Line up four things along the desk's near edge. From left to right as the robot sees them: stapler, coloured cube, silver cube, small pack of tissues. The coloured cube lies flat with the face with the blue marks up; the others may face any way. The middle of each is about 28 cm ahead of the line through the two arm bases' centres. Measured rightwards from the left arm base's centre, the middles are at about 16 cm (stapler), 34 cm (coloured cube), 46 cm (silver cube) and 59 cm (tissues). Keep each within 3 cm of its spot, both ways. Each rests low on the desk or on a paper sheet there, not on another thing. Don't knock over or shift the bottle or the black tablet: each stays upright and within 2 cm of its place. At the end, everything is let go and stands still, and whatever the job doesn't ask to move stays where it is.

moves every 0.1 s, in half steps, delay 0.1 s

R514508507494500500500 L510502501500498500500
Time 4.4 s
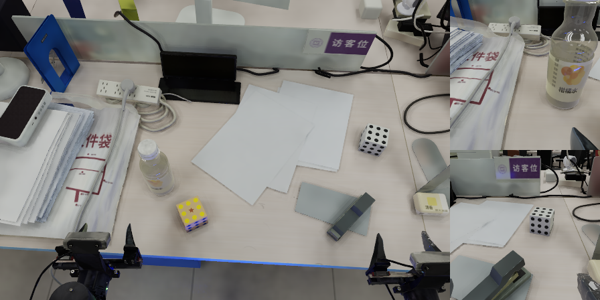C562 R587677298498512599600500502088 L439684305500524597600501500088

R531514514490502501500 L522504501498494500500
R556522531480500501500 L540504502498484498500
R579526546474498501500 L552504505500476498500
R598532558470498500500 L562498506502468496500
R606534566468496498500 L569490508506464492500
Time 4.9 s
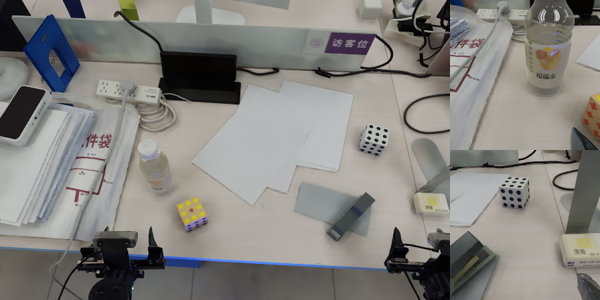C562 R603687304504534594600503494088 L451689304495531595600505504088

R606534564470496496500 L577490508507464488500
R599534556470498496500 L579500507505464488500
R568528540478498497500 L578506503501464490500
R541524524484498499500 L574512500500466494500
R519512509490498501500 L562512498500470498500
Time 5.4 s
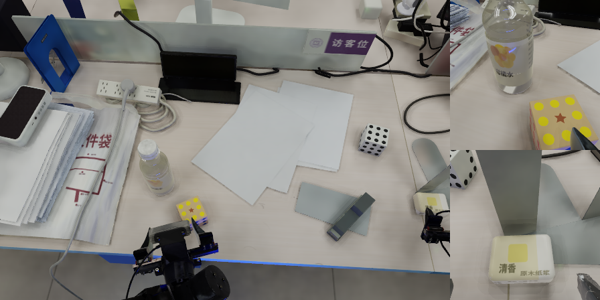C562 R626696317505558582600501493088 L475691307471534590595501530088

R506502504 L554510497500472500500
L536502498500480500500
L518500497500486502500
L504498498500494502500
L494498496
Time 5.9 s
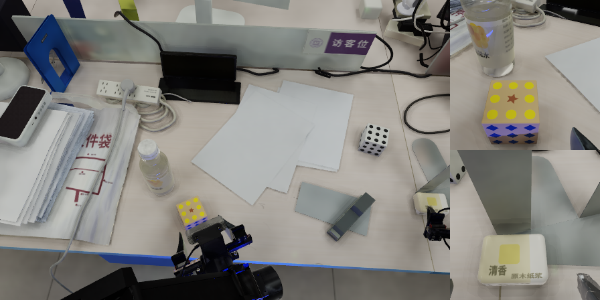C562 R627696317505559581600501493088 L486693307460535585590499543088

L494496498
L494496498
L494496498
L494496498
L496496500
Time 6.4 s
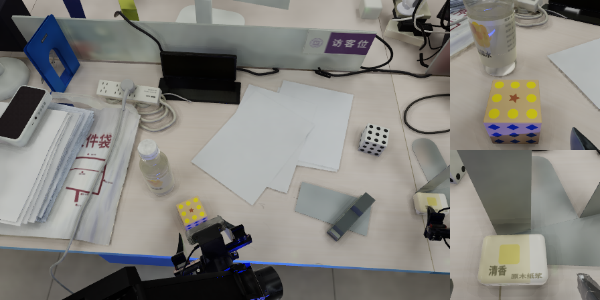C562 R627696317505559580600501493088 L485693307459535584590500543088

L498498500
hold
hold
R496512506 L495508510
R495522514 L491520519
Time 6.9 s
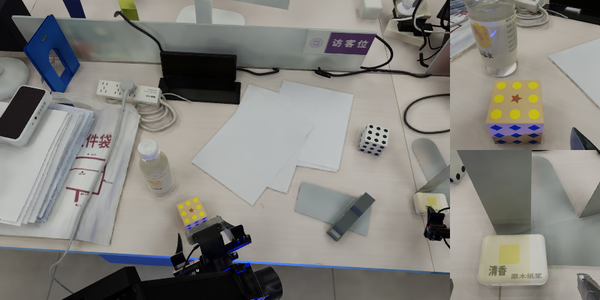C562 R627697317505559580600501493088 L485693307459535584590501543088

R494542528502502500500 L486540539
R496556538504506498500 L481554555504500502500
R502552538504506498500 L485552557
R508538536504504498500 L491546551
R509522523504504498500 L498528534
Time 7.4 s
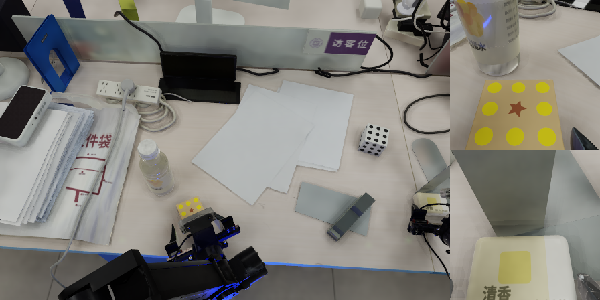C562 R625709324504560580600502494088 L479704316458534584590502544088

R507510516504504498500 L501516522
R506500508 L505508510500502498460
R504498504 L504506504498502498460
L502504502498500498471
L502504502500500498489
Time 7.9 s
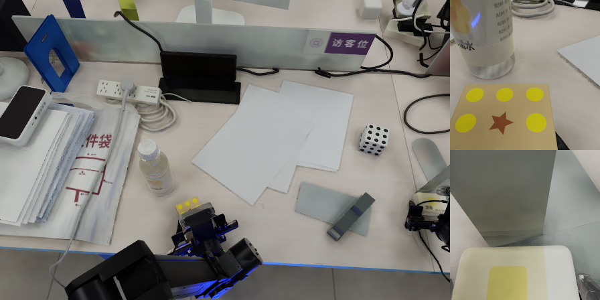C562 R626711326505559580600501493088 L479707319459533585590502543056

L502504502500500498489
L502504502500500498489
R502500500500502498467 L502504502
R500500500500500500467 L502504502
R500500500500500500480 L502504502
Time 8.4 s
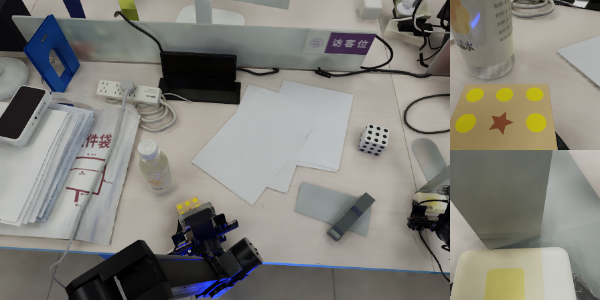C562 R626711327506559581600501492071 L479707319458533585590502543056

R500500498500500500489 L502504500
R500500498500500500489 L502504500
R500500500500500500489
L504492500
L508482498
R498490498 L512460495
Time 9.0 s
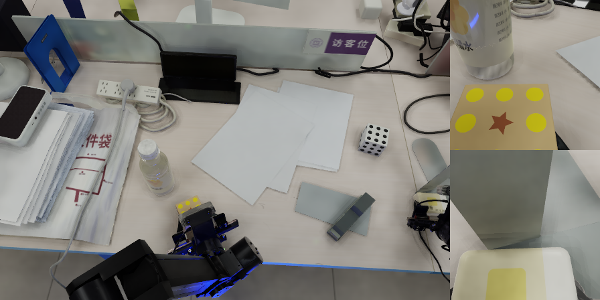C562 R626711327506559581600501492067 L479707320459534584590502543056

R496480496 L512436495
R492460492 L508436498504500504490
R487446489 L502450496504498506490
R487454491 L498468498504498506490
R492470494 L496478498506498504490
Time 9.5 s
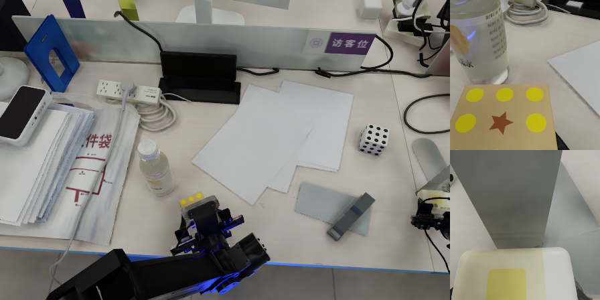C562 R624701325506558581600500492067 L482699319459537583590502543056

R496488496 L496482500508500504490
R500494498 L498482502508500504490
L498480502508498504490
L498480502506498504490
L496482502506498504490
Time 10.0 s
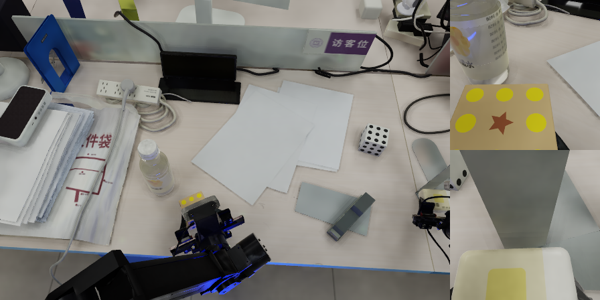C562 R624700324506559580600501492067 L482698319459537584590502543056

R502496502 L496488502506498502490
L498494500
hold
hold
hold
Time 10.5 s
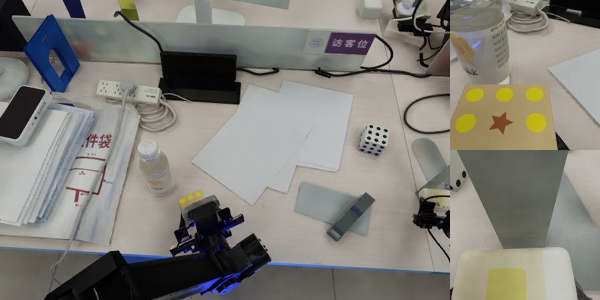C562 R624700325506559580600501492067 L482696319458534584590502544056

hold
R487502491500494500490 L506500498496498496490
R475502483500488500490 L512502497491494490490
R444508463500474500490 L523508491483486477490
R421514448500464500490 L531516484472480466490
R400516436500454502490 L537520478465476456490
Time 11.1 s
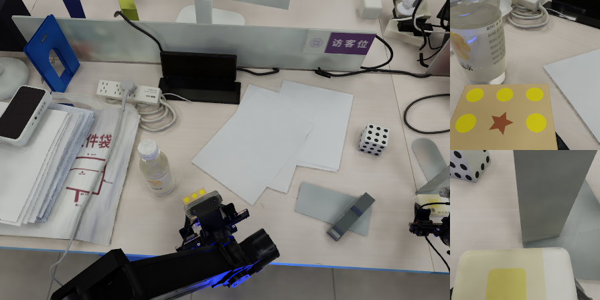C562 R616700318497559581600500504067 L487695319457545578586493551056

R392516428500448502490 L539522476463472452490
R392520428500448502490 L543522474461470452490
R396524432498452502490 L545520473461468452490
R421532448498462502490 L544518471461468452490
R442540461500472502490 L546518471459470450490
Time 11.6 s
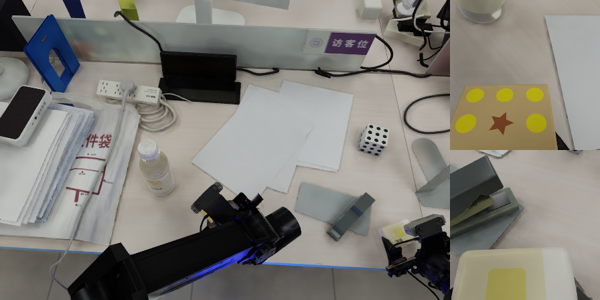C562 R594705303469559575593501538067 L498697315467577554566478572056

R469540478500484500490 L548518471459470450490
R484532493504490500490 L550516471459470450490
R492518500504494500490 L552514469459470450490
R492510502504496502490 L554512471461470448490
R494504500 L556512471461470448490
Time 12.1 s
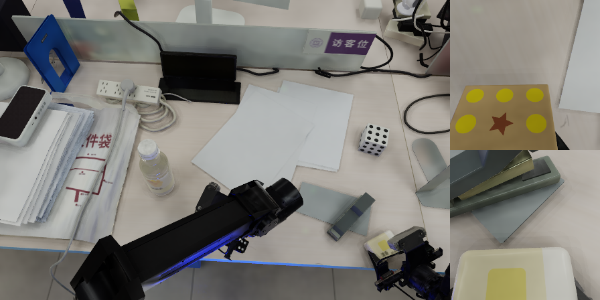C562 R590712301465559573590500543067 L509699311491597525537480591056

R494502498 L563508472461472446490
R492500496500496502522 L565506474463472446490
R492500496500496504522 L563508476463474448490
R492502496500496504515 L551518477470480458490
R492502494 L541526482476484465490
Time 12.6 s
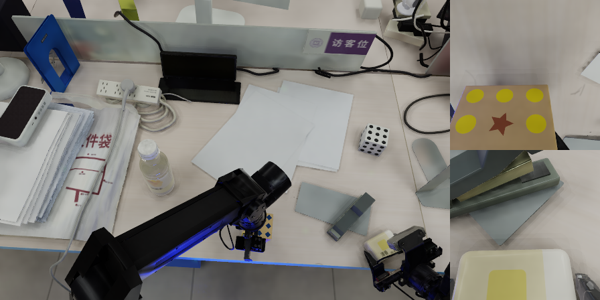C562 R590712301464558573590501544087 L520702307523597503511495599056

R496500496 L529530486485492477490
R496502498 L522530491489498485490
R496502498 L518522491491500488490
L513514489491502490490
L513504489493502490490
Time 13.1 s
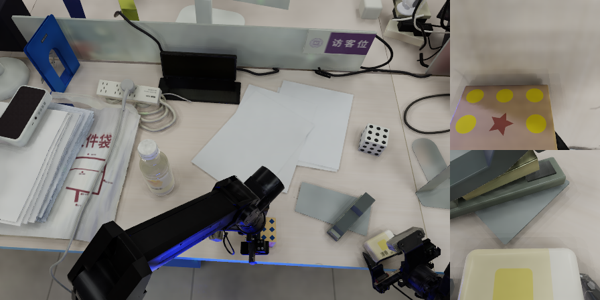C562 R590712301463558573589501545087 L522708307530595500506498600056

L509502489494502492490
L507502490494502494528
L507502490494502496528
L507500490494502494518
L507500490494502494500
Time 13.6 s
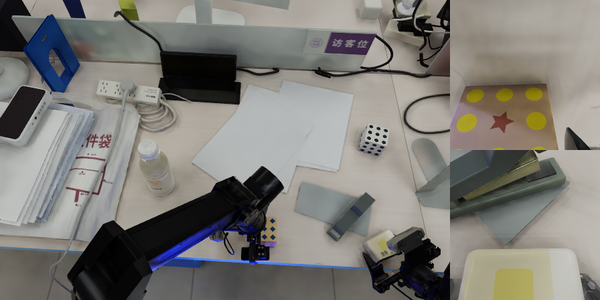C562 R589712301463558573589501545087 L523708307531595500506498600081

L507500490494502496500
L506500494
L502500496
hold
hold
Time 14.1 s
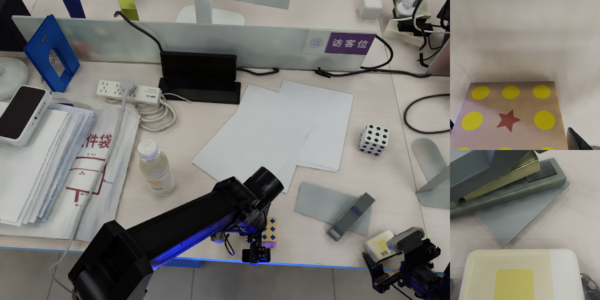C562 R589712301463558573589501545087 L523709305532595498506500600082

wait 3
R504490494 L498488502
R507480488 L496476500
R507464480494508500496 L478456499502504504500
R507450476488516503500 L462436500506508506500
R503448482478532505492 L430432502515516517500
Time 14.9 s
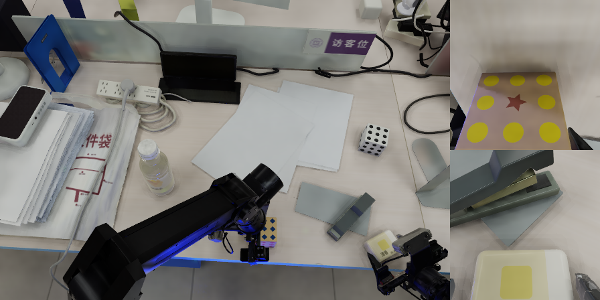C562 R590705299465557574590500543085 L521703305531595497508501600082

R499454488470546508494 L406436501524526529500
R492464498466560508492 L382446499528534538500
R488472507464568508495 L370450500532538540500
R483480517464572506492 L364460498533540544500
R479486525466574504494 L364466500535540544500
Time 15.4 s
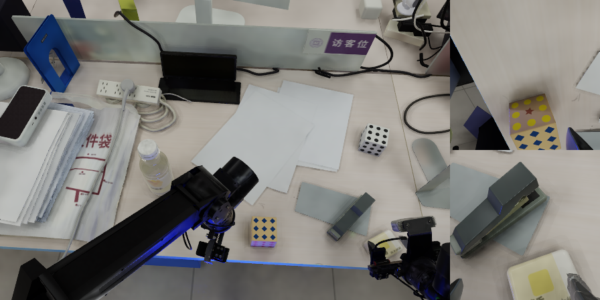C562 R584694300490574567599509505072 L495687304508599513534485593082

R478490527468574504492 L362476502533542546500
R476490527472574502495 L360482504535542546500
R471490526472574502492 L358488504535542546500
R471488526472572500494 L360486506535542546500
R477486521474566500500 L364482510537542546505
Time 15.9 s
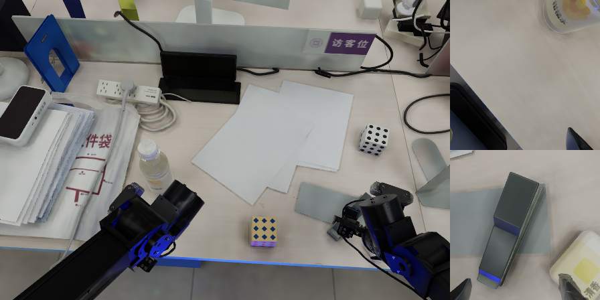C562 R573692308516589542588506453060 L462683302486591539567480572082

R481484515476560497500 L366476510537542546505
R490486507482546495500 L368468510535542546500
R500488500488532495500 L370464509535542548500
R510490497496518494500 L384464509531542546500
R512494497500508494500 L398466508527542545500
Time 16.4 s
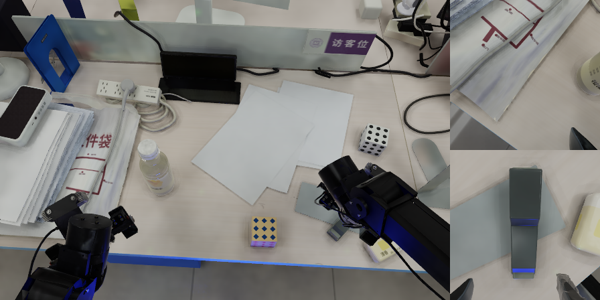C562 R568690312525594524570500429060 L432678302475572565587487548087

R512496497500502494500 L430472510520534535500
R510494499500502494500 L457478511515528525500
R510494499500502494500 L483486511509518514500
R510496497500502494500 L495490510506510508500
R510496499502502494500 L500492508504504504500
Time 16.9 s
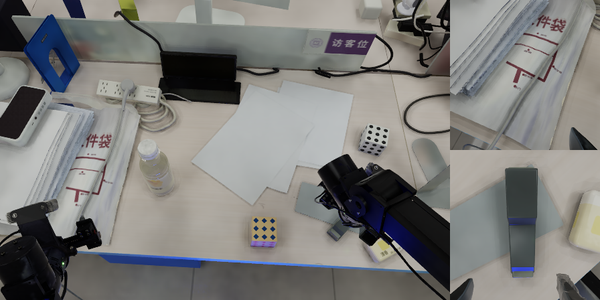C562 R568689311526594523569499428060 L419674302476560577595498531087

R508496502 L498494506
R504498500 L496494504
L496494504
L496496504
L498498502
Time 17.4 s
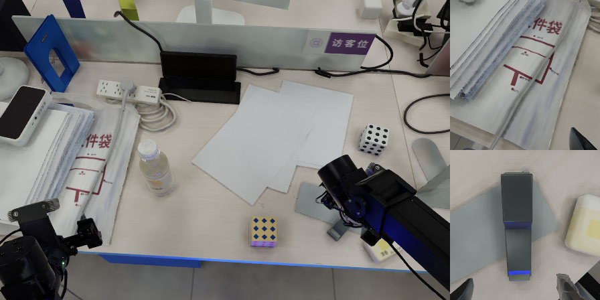C562 R569689311528593523569498427060 L419674303477559578596499529087

hold
hold
hold
R502512502500500500504
R504522506
R511548513500500500505
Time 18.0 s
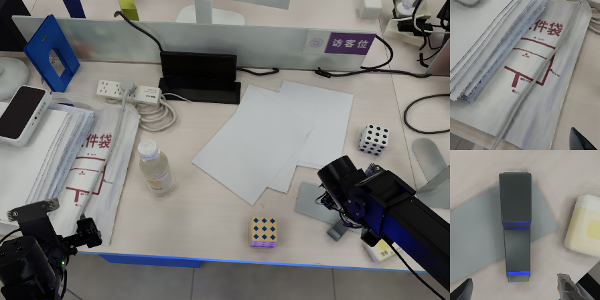C562 R570691311528593523568497427063 L419674303476558578596499529087

R515568519502502500500
R517578523
R516576527
R513562525
R509550522
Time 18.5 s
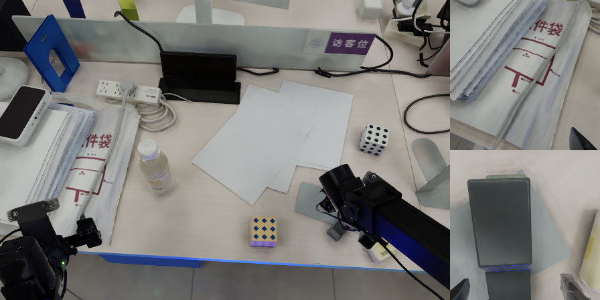C562 R574706314530593522567497426065 L419674303476558578596499530087

R505532514
R500522508
R498512506
R498508502
R498504500498498502460
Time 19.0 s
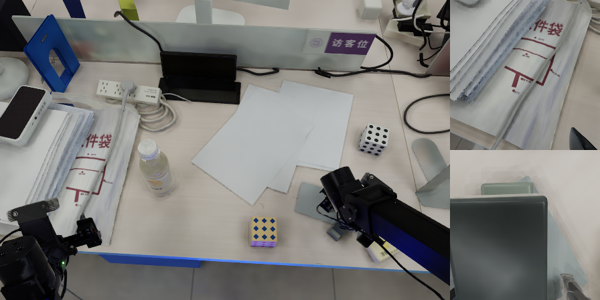C562 R576712317530593524567498426065 L419674303476558578596499530087

R498504500498498502460
R498504500498500502468
R498504498498500502488
R498504500498500502488
R498504500498500502488
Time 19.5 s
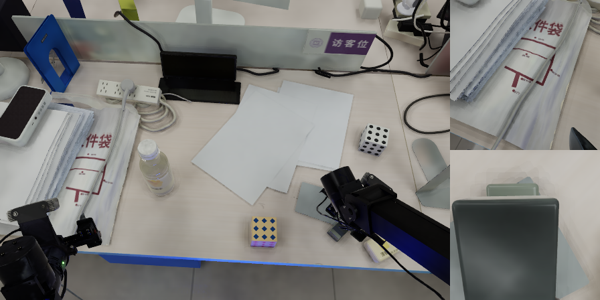C562 R576712317530593524567497426032 L419674303476558578596499530087

R496504498
R494494498
R492482498
R488460499
R486438501
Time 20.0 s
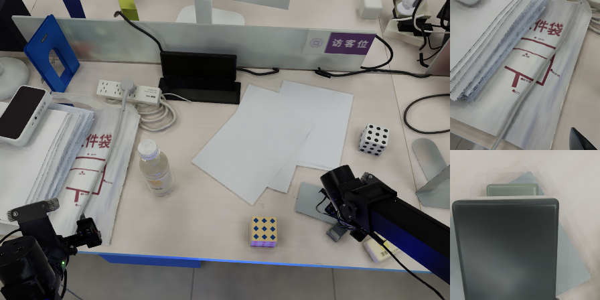C562 R574710316528594521568496427032 L419674303476558578596499530087

R490440503
R496454500
R502474500
R504482502
R506486504
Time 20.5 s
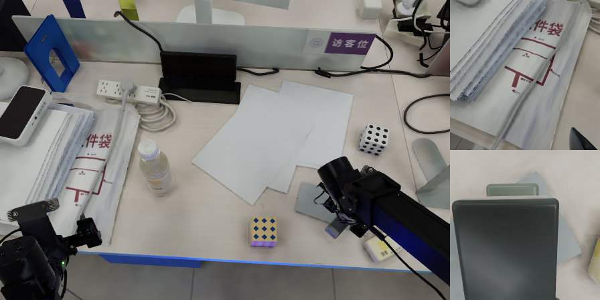C562 R572703316527594521568496427032 L419674303476558578596499530087

R504486504506500498490
R504486506506500498490
R504488506
R504492504
R504494504
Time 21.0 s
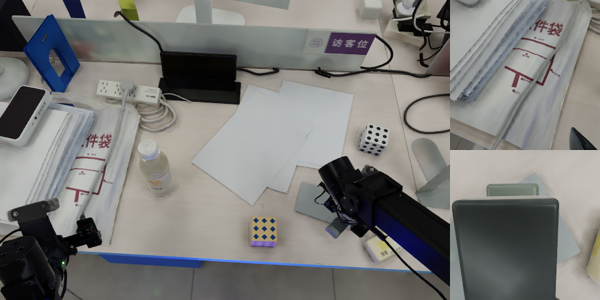C562 R572702316527594522568497427032 L419674303476558578596499530087

R502496504
hold
hold
hold
R486494501500494500490
R470488498500486500490
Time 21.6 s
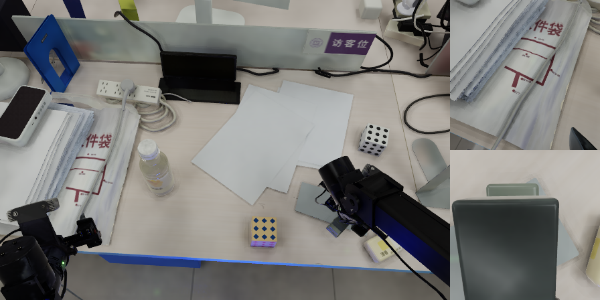C562 R572701317528593523568498427032 L419674303476558578596499530087

R436474496498468500490
R411464493496454500490
R387460490494442500490
R377462487492436498490
R369474484490432499490
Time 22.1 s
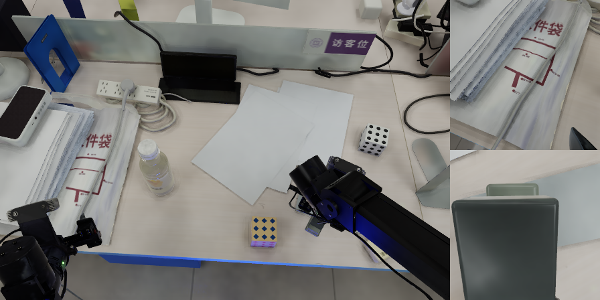C562 R549691317517593533591498458032 L419674303476558578596499530087

R367484484490432499490
R365496484492432498490
R363504486492432500490
R363514486492430500490
R365522486492430500490
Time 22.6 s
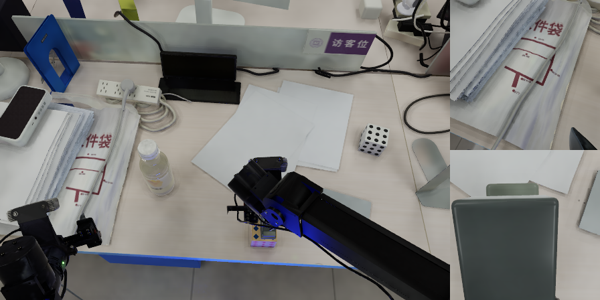C562 R519689315501594534600497506032 L419674303476558578596499530087

R365534486492430500490
R365542486492430500490
R381550487494438500490
R397556486494446502490
R431562490494462502490
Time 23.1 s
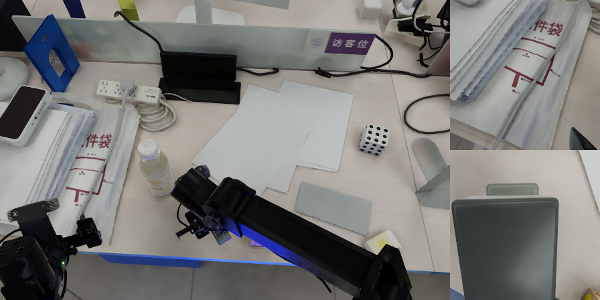C562 R489699313487596526584497555032 L419674303476558578596499530087

R455564493496476504490
R478554495498488504490
R486546497498494504490
R490530497496496504490
R490518497496498504490
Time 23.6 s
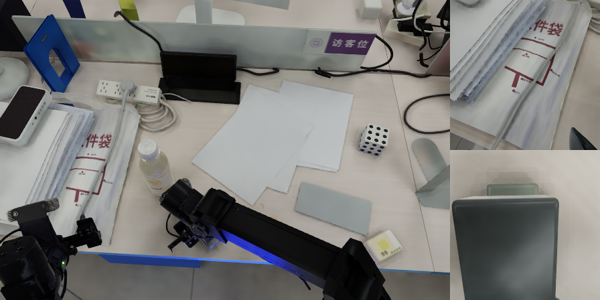C562 R483711313484596524576497565032 L419674303476558578596499530087

R492510494496498504490
R494508494
R494506494496498502527
R494504494496498502527
R496504494496498502519
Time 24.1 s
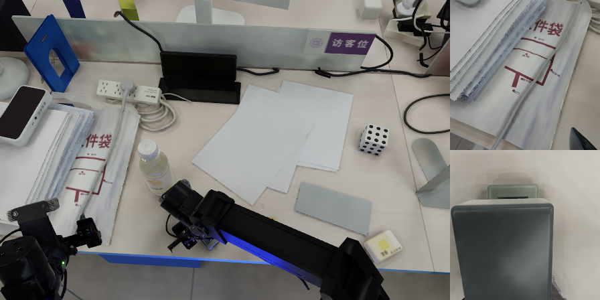C562 R482712313483596524576497565055 L419674303476558578596499530087

R498506492
R498506496
R500506496
hold
hold
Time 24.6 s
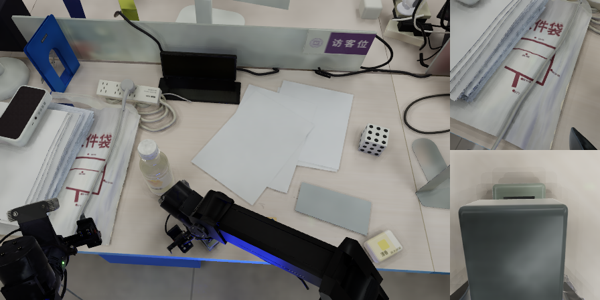C562 R482713312482596522575499566058 L419674303476558578596499530087

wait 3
R502488498
R506476494
R513448485
R517420481
R531410478500504502500
R543410477500506500500
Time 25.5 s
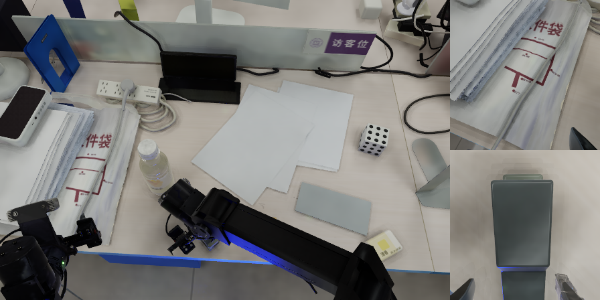C562 R484701309481596522575499567058 L419674303476558578596499530087

R571430482502514500506
R595452484504522500506
R615472509506530500506
R622480531508534502500
R623488549510534501505
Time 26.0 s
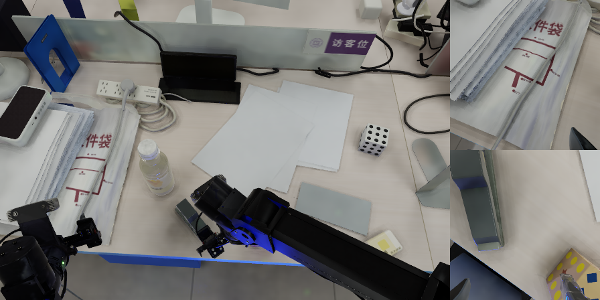C562 R507691307485595526584498554066 L419674303476558578596499530087

R622492561510534501500
R618494567510534503505
R618494569510532501500
R618494569510530501505
R618494567510530501500
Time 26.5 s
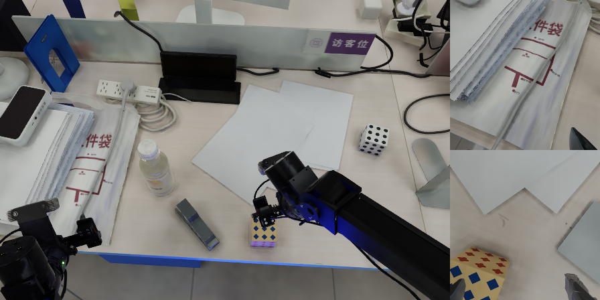C562 R534690320492594534595497531072 L419674303476558578596499530087

R618494565510530501506
R616494565508530502500
R616494563508530502505
R618496563508530502500
R616496567508530502505
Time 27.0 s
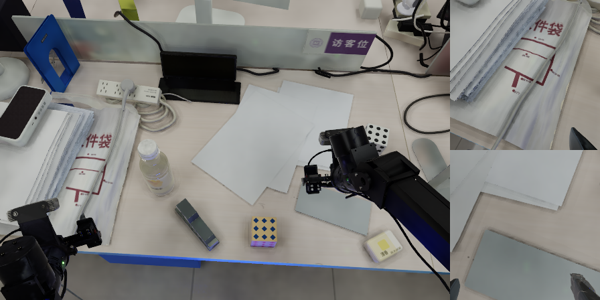C562 R564690335501591541600497504080 L419674303476558578596499530087

R616496567508530502500
R607500576508530502505
R599502582508530502500
R579508586508528502500
R565510586506526502500
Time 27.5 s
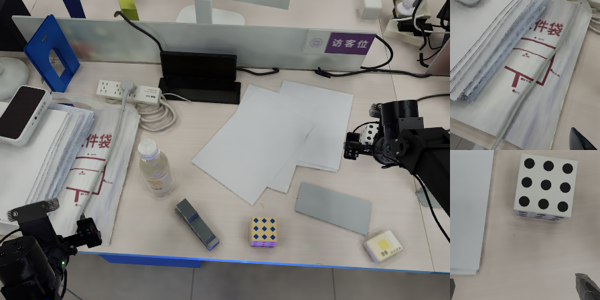C562 R592691355512589544597499477086 L419674303476558578596499530087

R544508568504520500500
R532506542502516500500
R517500519502510500500
R510498505
R508498502
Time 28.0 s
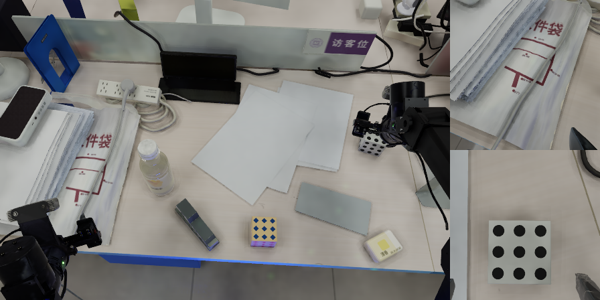C562 R597693365515588545595500468086 L419674303476558578596499530087

R508498502
R508498502
R508498502
R504498502
hold
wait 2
